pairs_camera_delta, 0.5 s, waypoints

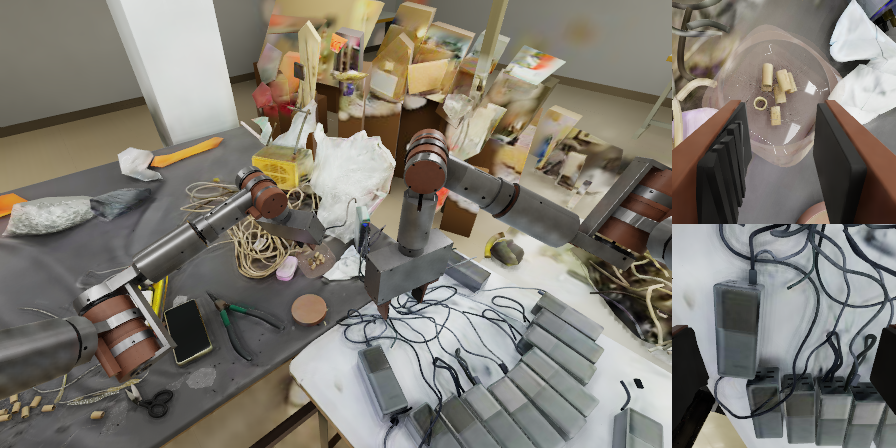R 124 150 614, 1 77 64, 89 -30 34, 72. L -76 50 842, 30 46 83, 90 15 -41, 27. Base. Camera 691, -1 -76 -65

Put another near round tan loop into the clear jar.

R: position x=+0 y=+0 z=+0 rotation rx=+0.3 ry=-0.3 rz=+0.1 | L: position x=-126 y=-47 z=-9 rotation rx=-0.6 ry=-8.5 rz=+1.4 grip=+1 | base forward=+0 left=+0 turn_left=-0.1
